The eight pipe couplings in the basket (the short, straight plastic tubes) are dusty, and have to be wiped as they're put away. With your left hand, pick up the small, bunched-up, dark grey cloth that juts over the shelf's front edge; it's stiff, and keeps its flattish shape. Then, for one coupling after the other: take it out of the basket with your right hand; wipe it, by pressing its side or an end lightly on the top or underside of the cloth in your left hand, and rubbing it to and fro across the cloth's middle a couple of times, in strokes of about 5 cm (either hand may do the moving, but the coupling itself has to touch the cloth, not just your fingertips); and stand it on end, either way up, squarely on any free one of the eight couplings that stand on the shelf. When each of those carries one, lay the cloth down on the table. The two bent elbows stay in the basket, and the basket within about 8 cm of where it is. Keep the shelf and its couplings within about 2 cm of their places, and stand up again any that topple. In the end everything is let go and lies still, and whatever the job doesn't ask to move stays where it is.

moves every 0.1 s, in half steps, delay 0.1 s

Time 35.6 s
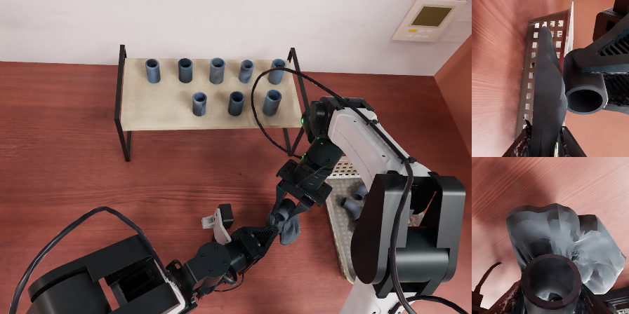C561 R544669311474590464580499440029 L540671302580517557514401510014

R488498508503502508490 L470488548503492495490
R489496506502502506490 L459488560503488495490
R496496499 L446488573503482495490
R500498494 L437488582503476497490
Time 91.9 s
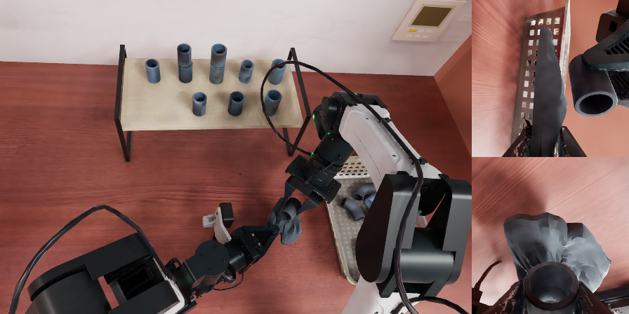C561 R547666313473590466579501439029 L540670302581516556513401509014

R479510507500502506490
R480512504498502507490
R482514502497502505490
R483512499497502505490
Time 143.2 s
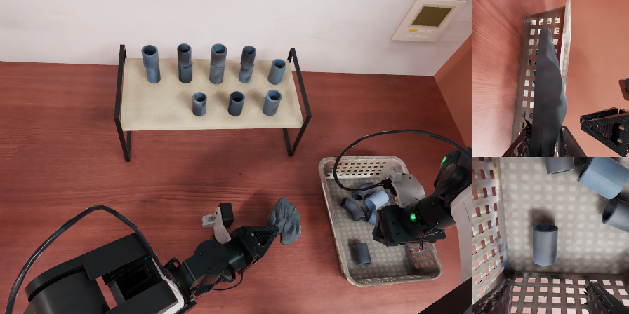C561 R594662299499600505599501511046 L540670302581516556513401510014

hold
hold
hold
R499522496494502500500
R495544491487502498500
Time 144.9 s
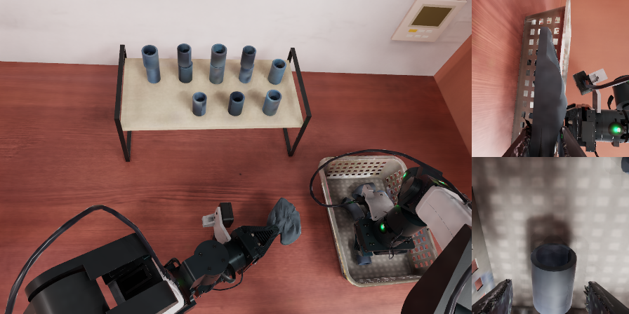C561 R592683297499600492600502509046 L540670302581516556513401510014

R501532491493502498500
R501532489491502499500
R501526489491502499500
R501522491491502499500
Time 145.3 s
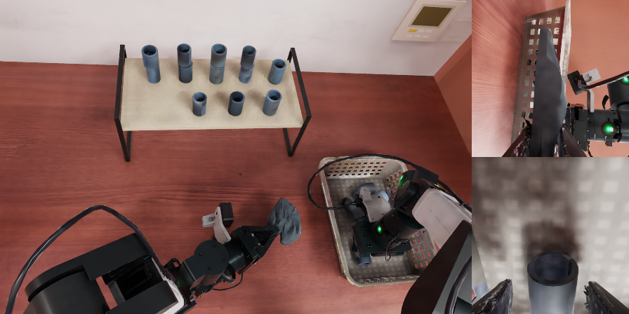C561 R592686297499600492600502509046 L540670302581516556513401510014

R504516492493502498500
R504516492493502498500
R502516493493502498500
R502516493493502498500
R502512493493502498500
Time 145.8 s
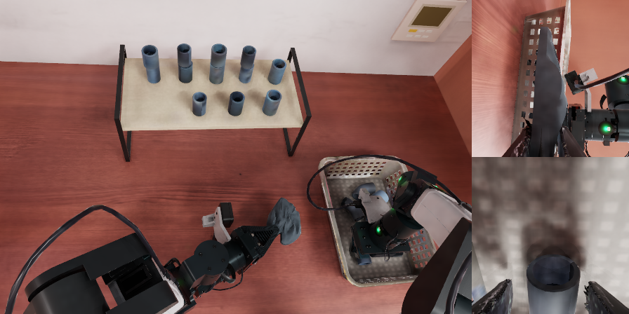C561 R592687296499600491600502509046 L540670302581516556513401510014

R503506495
hold
hold
hold
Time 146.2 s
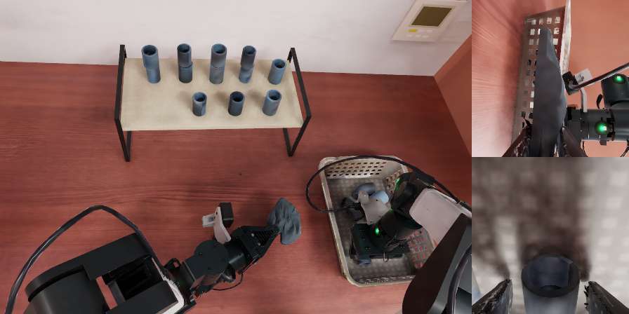C561 R592688295500599488600501508046 L540670302581516556513401510014

hold
R498500501500500500460
R498500501500500500460
R500500500500500500472
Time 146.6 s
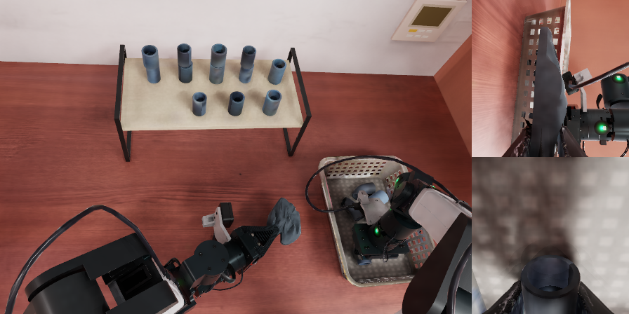C561 R592688295500599488600501508029 L540670302581516556513401510014

R500500500500500500472
R500500500500500500472
R506472511504500499490
R509444520509502495490
R501410529511504496490
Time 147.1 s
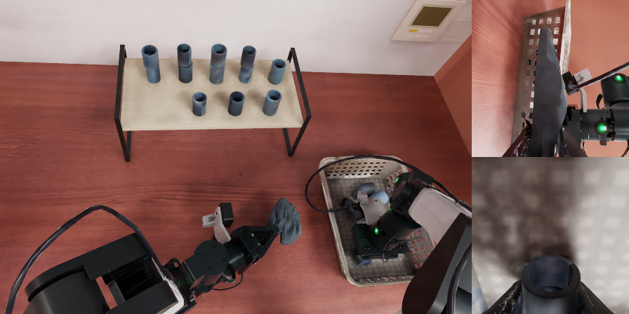C561 R592687295499599487600502508029 L540670302581516556513401510014

R496382537515508495490
R478376543516518497490
R465384541516528499490
R444414542513538502490
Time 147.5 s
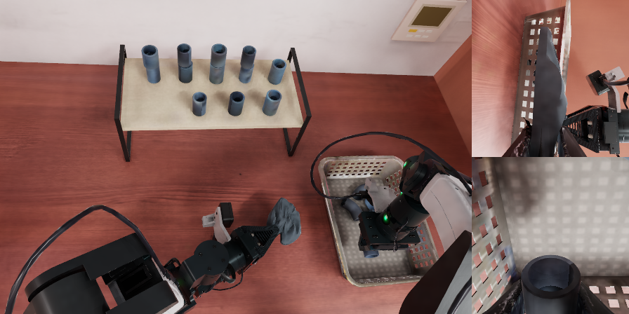C561 R588670297499599486600502503029 L540670302581516556513401510014

R430440542510544505490
R440460535508538506490
R435472534506542506490
R429480534503544508490
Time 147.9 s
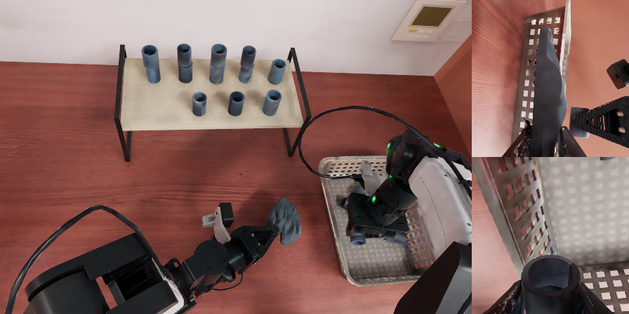C561 R578665301496599486599502486029 L540670302581516556513401510014

R431482534501540508490
R427486533499544509490
R423486534496546508490
R430484532498542507490
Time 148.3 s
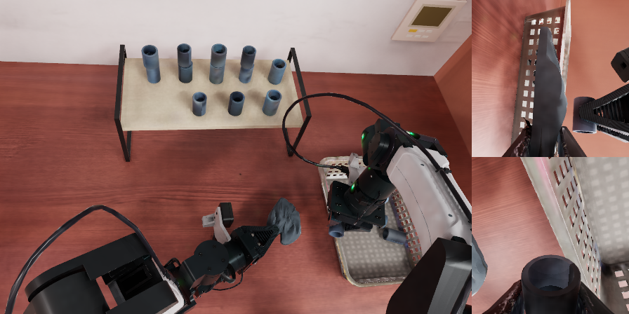C561 R567665305492598485595503470029 L540670302581516556513401510014

R427482535496542506490
R423482536494544506490
R429484534496540506490
R436490530496536506490
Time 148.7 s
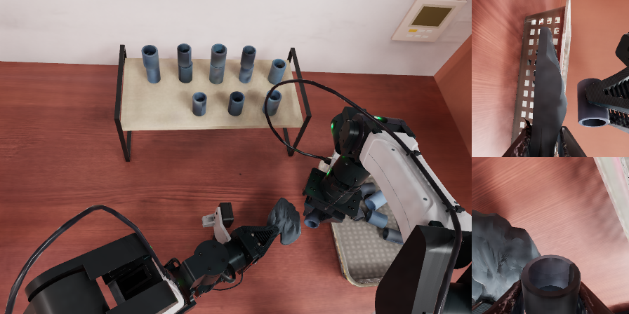C561 R557664309488598482590503456029 L540670302581516556513401510014

R444494527497532505490
R449498523497526505490
R460496520499522504490
R471500520502516506490
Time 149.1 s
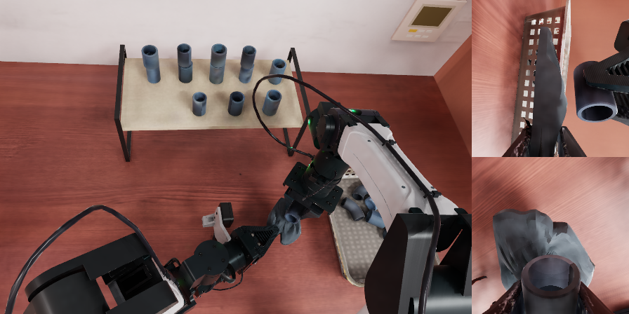C561 R548666310486597480583500444029 L540670302581516556513401510014

R477502520504510505490
R478504518504506505490
R481504513504504505490
R482506510501504504490
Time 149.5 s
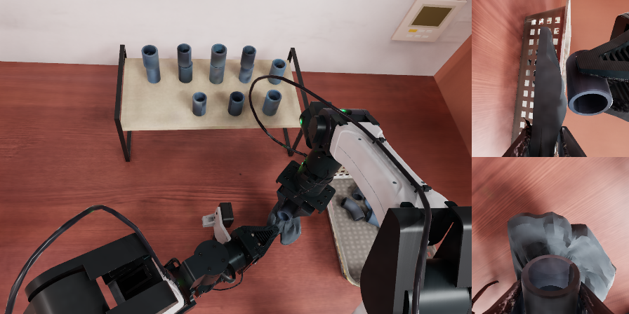C561 R546667312485597481580501440029 L540670302581516556513401510014

R484508508
R482512504
R487508504
R488504502
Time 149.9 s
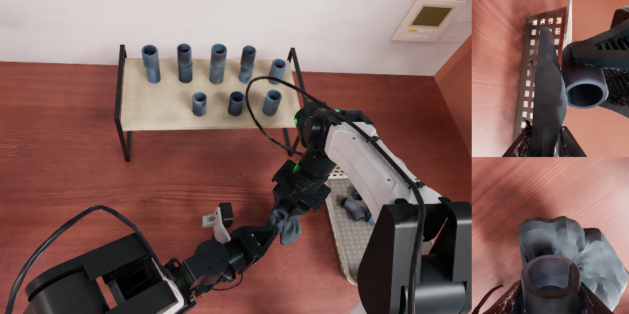C561 R544669313485597481580501439029 L540671302581517556514401510014

R491504499
R491504499
R491504499
R491504499
R491504499
R493504498
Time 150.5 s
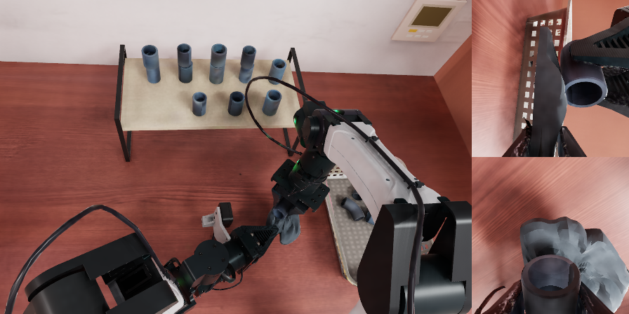C561 R544669313485597482579501439029 L539671303581517556514401510014

R493502498
R493502498
R493502498 L501498497
R495502497 L501498497
R495500497 L503496497
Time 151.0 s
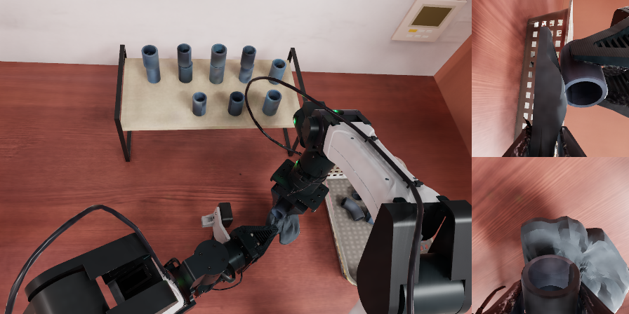C561 R543669313484597481579502439029 L539671303581517556514401510014

L504496499
L504496499
L504496499
L502496499
L502496499
L504496499
L502496499
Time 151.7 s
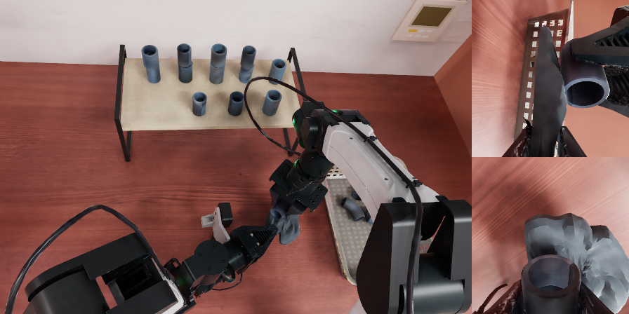C561 R543669313483597481579502439029 L539671303581517556514401510014

L485498524502494499490
L465498547502486499490
L467498547502486499490
R506500498 L453498562502480499490
R509502497 L439498577502474499490
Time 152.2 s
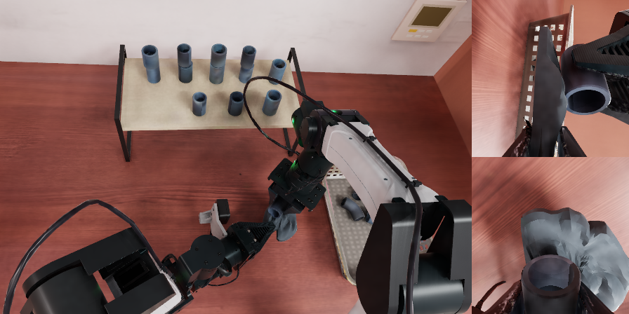C561 R541669314481597482579505439029 L538671305581517555514402511014

R512502498 L436498580502470499490
R514502497 L447498564503474501490
R514502497500500494490 L466496543503480501490
R512502498 L492496513503488501490
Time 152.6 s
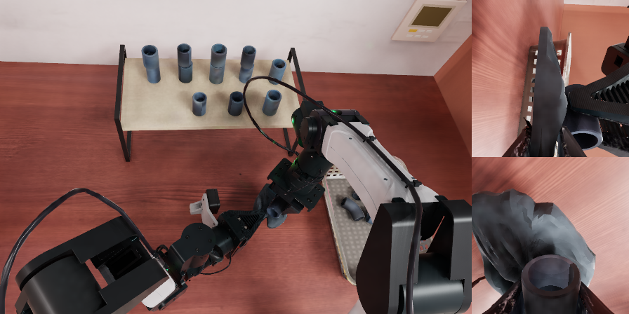C561 R541669314480596482579505439029 L533671311579517559513401512014

R513502500 L509496491503494501490
R511500501 L525496468503500501490
R508500504 L535496454503504501490
R503500508 L544496441502510499490
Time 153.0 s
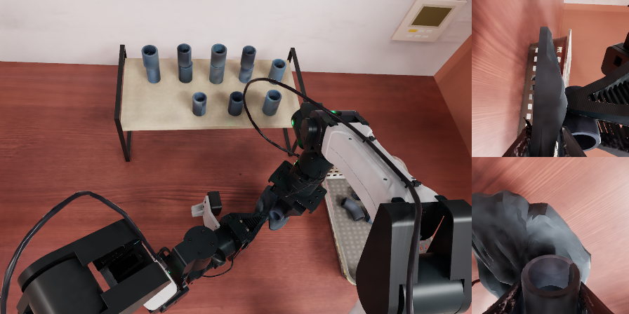C561 R543670311484596479579500439029 L535671309578517560513402511014

R496498512506502504490 L552494428502516499490
R490496514506502506490 L542492442502516499490
R486494515507502508490 L528492463501510497490
R486494515506502511490 L499490504501500497490
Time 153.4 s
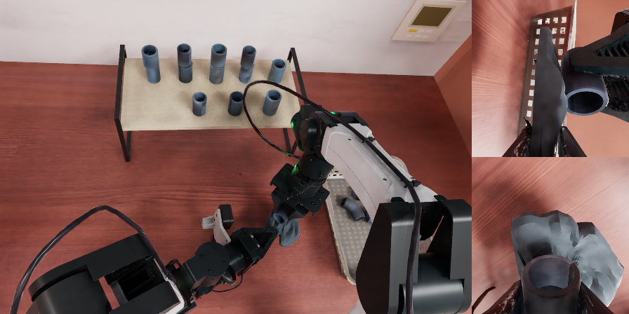C561 R544670311487597479580497440029 L540672302581518556514402510014

R485494513506502511490 L481492532501492497490
R487494511505502509490 L465492552501486497490
R489494506503502508490 L454492566501482497490
R496494499 L443492576502478499490
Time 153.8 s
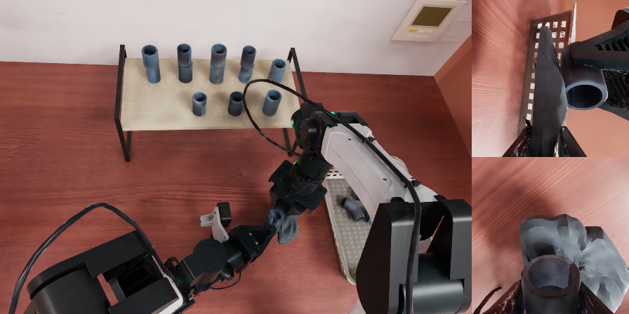C561 R542670314483597483579503439029 L538672304581518556514402511014

R500494494 L432492586502472499490
R506496492 L442490574502472499490
R509496491496500495490 L458492552504476499490
R510496492498500494490 L490490514504488499490
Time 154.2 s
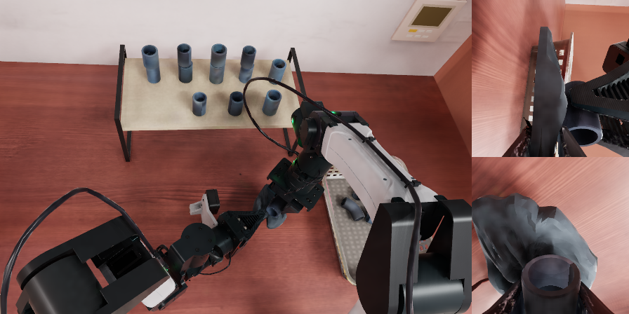C561 R541670314479596483579506439029 L533672311579517559513402512014

R509498497498500494490 L511492488503494501490
R509498497 L527494468503500501490
R506498500 L535492454503504501490
R501498508 L542494442502510499490
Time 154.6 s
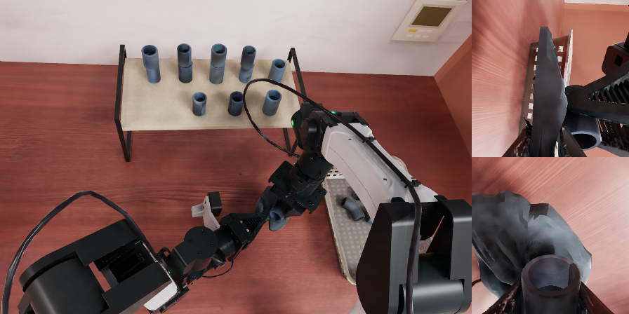C561 R543670312484596479579500439029 L535672308579517559513402511014

R495498510 L550492429502516499490
R495498510 L539492445502512499490
R492498509 L523492467502508499490
R494498508 L495492510502496499490
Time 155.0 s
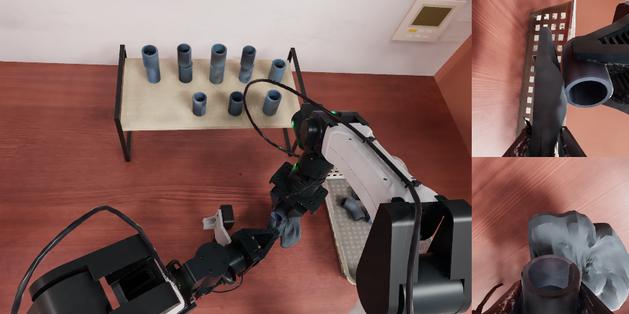C561 R543670312484597480579501439029 L541672301582517554514402510014

R495496504 L475492538502488499490
R494496502 L460492558502484499490
R496496501 L448494572502478499490
R501498496 L437494584502472499490
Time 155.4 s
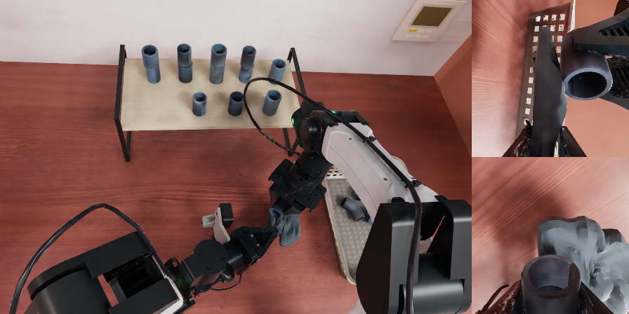C561 R542670314482597483579504439029 L539671303582517554514401510014

R504502492 L430494589503470501490
R509484495503494497490 L444496567501474502490
R512466498510490499490 L461496547503480501490
R514442510522484501490 L485494518503488501490
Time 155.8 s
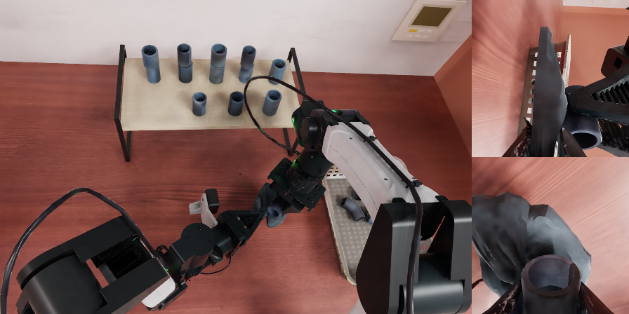C561 R541669313480596482579505439029 L532671312578516561512401511014

R515422527533480504490 L503498497501494502490
R515414546542474505490 L503504497499494504490
R513416559548470505490 L497504503499492504490
R512422561548468505490 L495504504499492504490
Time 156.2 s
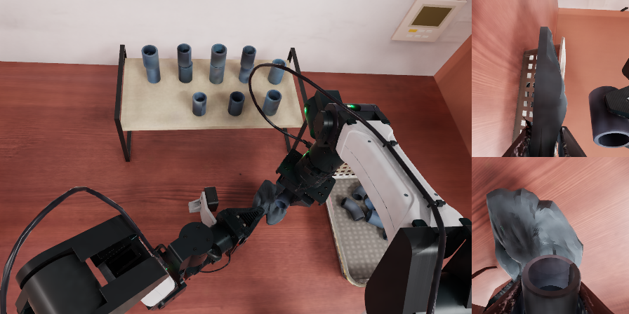C561 R544658318479598496584516448029 L533670312578515561511401510014

R511426564549466503490 L494504506499490504490
R510426568551466502490 L494504506499490504490
R508424567551466502490 L494504506499492504490
R505420566551466500490 L494504506499492503490
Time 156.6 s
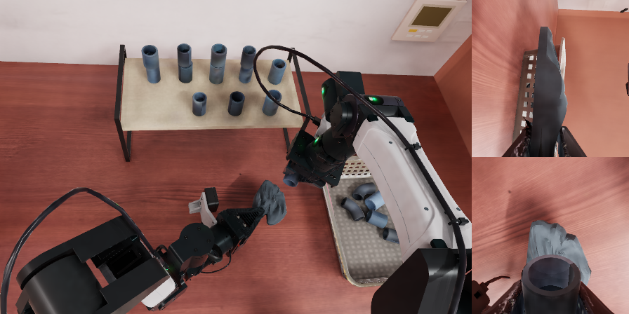C561 R546650328478596515590526465029 L532670312577515562511401510014

R504418564550466498490 L495502504
R503418565551466496490
R504418564551466496490
R504424564551466494490
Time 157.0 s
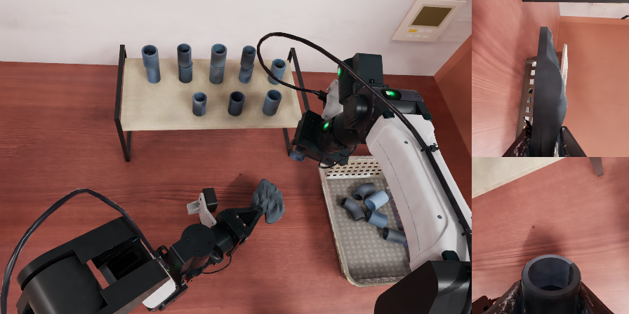C561 R547642338477591533594530484029 L532670313575516564512401511014

R505428566552466491490
R506436568551468487490
R506442570549470484490
R506450570547470482490
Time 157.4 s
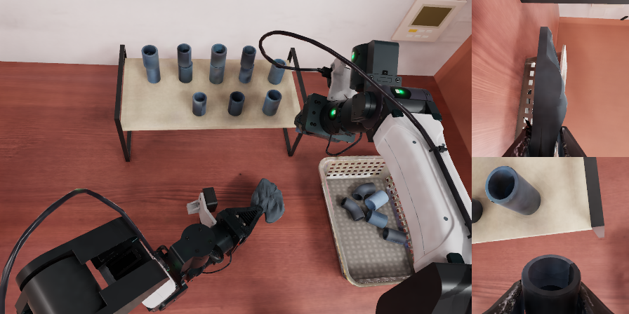C561 R549635350476582552596526504029 L532670313575515564511401510014

R509458571546472480490
R505474547529478486490
R504490539523480488490
R502496544523480488490
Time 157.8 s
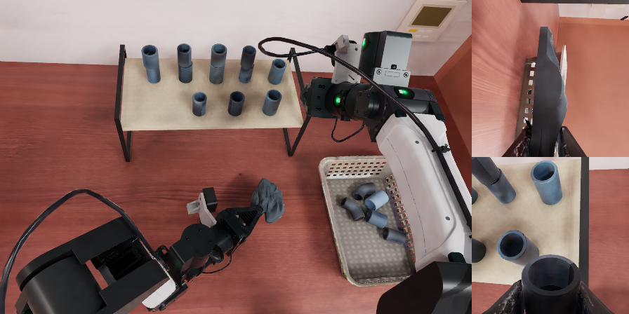C561 R550629359476572566597517517029 L532670313575515564511401510014

R503496546523480488490
R500510525512484492490
R501512523508486493490
R499508523511488494490
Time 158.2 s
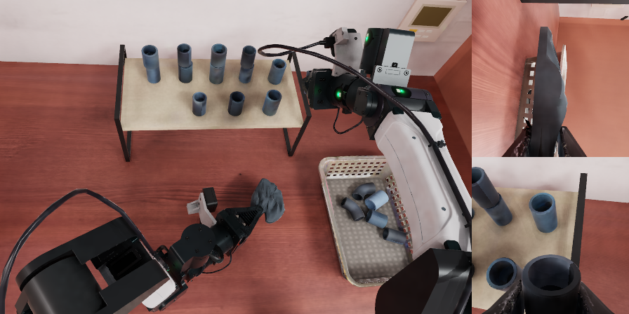C561 R551627365476565572596509525029 L532670313575515564511401510014

R499508523511488494490
R500508519509488495490
R500510519509488495490
R500510519509490495490
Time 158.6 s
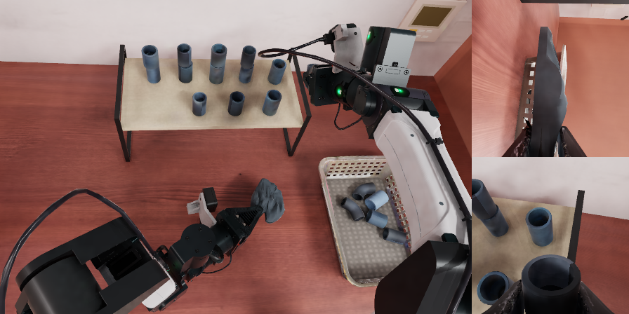C561 R552626369475560576596504528029 L532670313575515564511401510014

R500512519507490496490
R498516513505490496490
R499516509501492497490
R497514503499494498490
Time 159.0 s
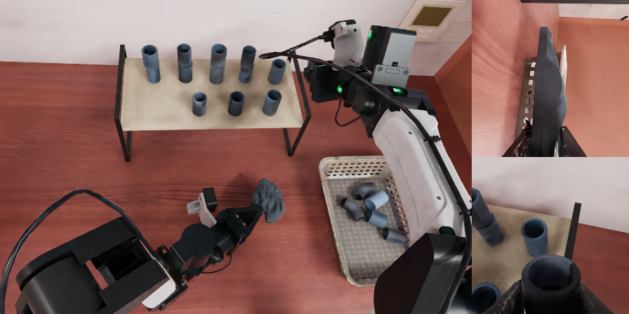C561 R552625372474557578595501531029 L532670313575515564511401510014

R497514503499494498490
R497514503
R497514503
R498512501
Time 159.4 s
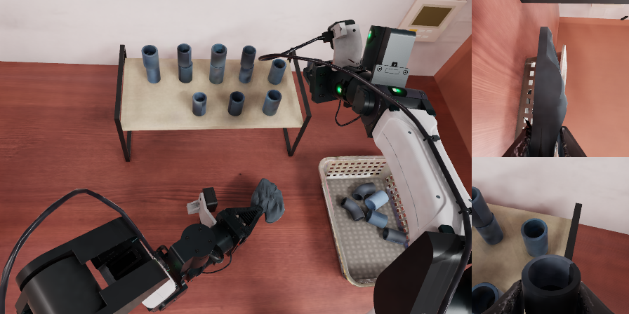C561 R552626372473558577595500532029 L532670313575515564511401510014

R500508500
hold
hold
hold
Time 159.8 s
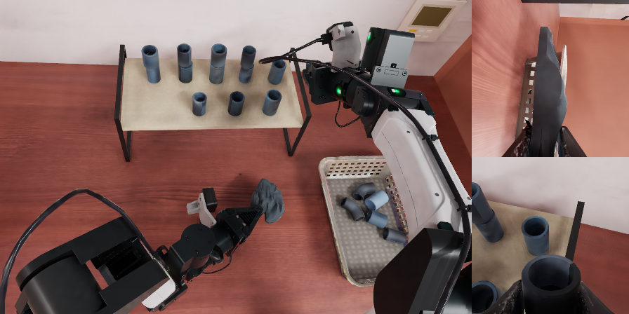C561 R552627372472558577594500534029 L532670313575516564512401511014

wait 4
R493498511506494504490
R486498522513488508490
R477502531519480513490
R468508536522474516490
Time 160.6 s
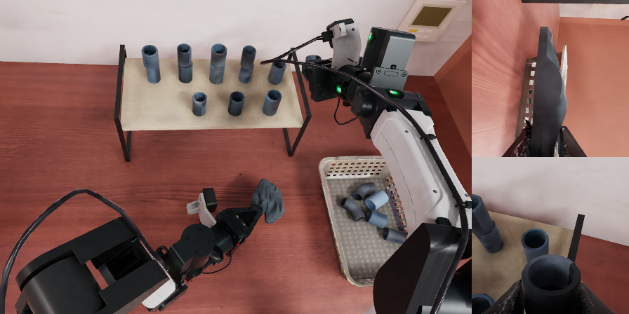C561 R551626376468550581593500538029 L532670313575516564512401511014

R462510538523470518490
R457510535523466520490
R454508534523466520490
R454508534524464522490
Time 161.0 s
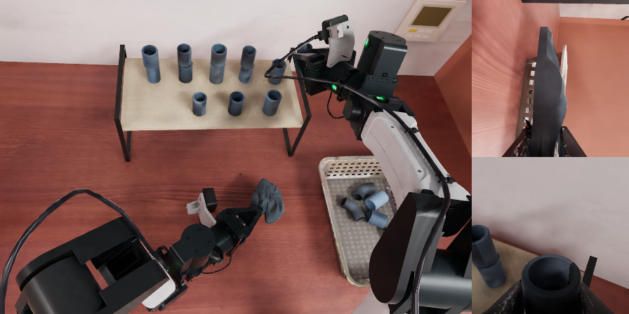C561 R546626385452531582586497551029 L532670313575516564512401511014

R456508534522464522490
R458504533520466523490
R470492523512476517490
R480488511506484511490
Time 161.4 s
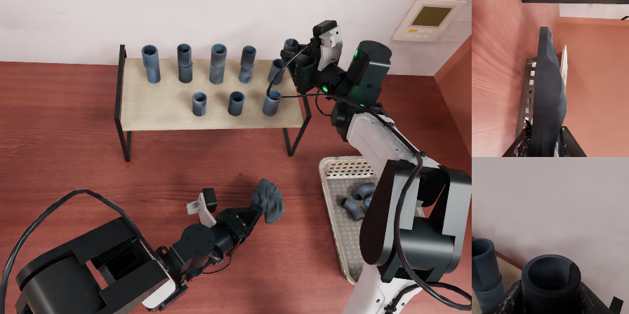C561 R541631390438517577578497563029 L532670313575516564512401511014

R487486506504492507490
R492490507506496504490
R496500508
R496506508
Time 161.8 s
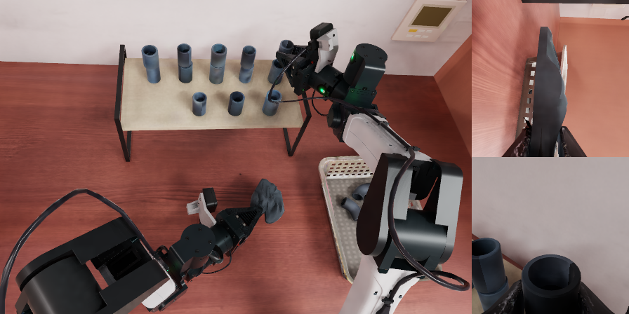C561 R539632391434513574575497567029 L532670313575516564512401511014

R497510505
R497514505
R497516503
R496518501495500504490
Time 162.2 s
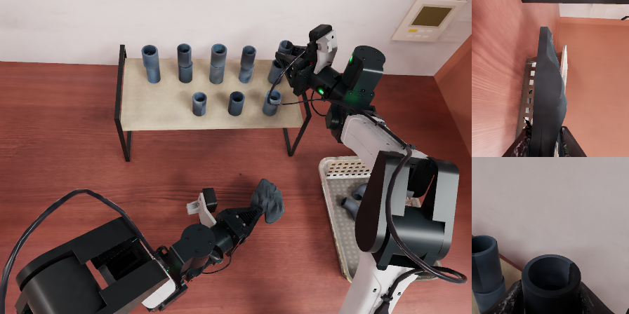C561 R539633391434512574574496567029 L532670313575516564512401511014

R496516501495500504490
R496510501495500504490
R496506501495500504490
R496506501
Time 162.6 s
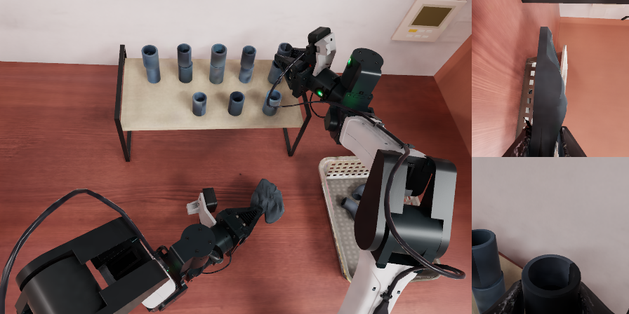C561 R539634391434512574574497567029 L532670313575516564512401511014

R496504501
R496504501
R496504501
R496504501
hold
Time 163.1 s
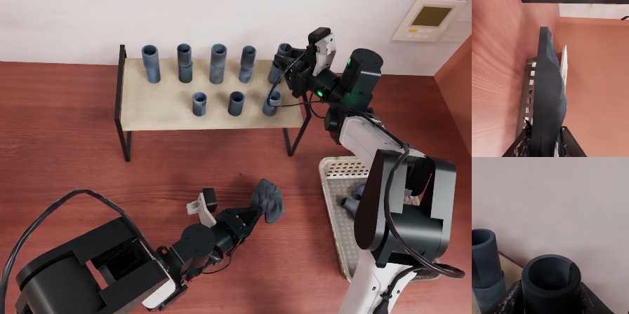C561 R539635391434512574574499567029 L532670313575516564512401511014

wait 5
R500504500
R503510501
R503510501
R502508499
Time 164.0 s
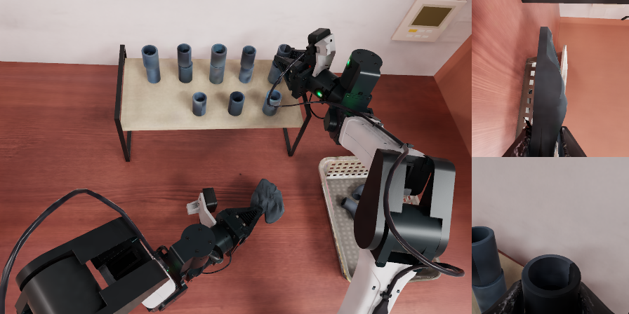C561 R539636391434513574574500567029 L532670313575516564512401511014

R500504500502500499514
R500504500502500499514
R499504498500500500512
R499504498
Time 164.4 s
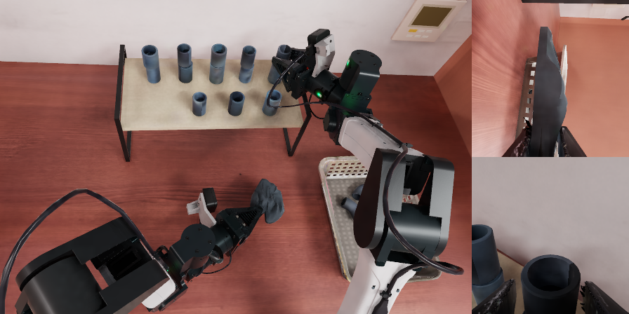C561 R539636392434512574574499567042 L532670313575516564512401511014

R499504498
hold
R500458500510502499500
R501412502519500500500
